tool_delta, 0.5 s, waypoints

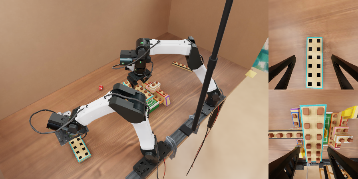R 23 729 776, -4 100 6, 75 -1 66, 71. L -306 823 528, -32 86 41, 81 3 59, 91. Camera 912, 0 70 71, 100 0 0

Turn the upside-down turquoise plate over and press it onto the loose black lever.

R500500500500500500499 L487503520495497501501
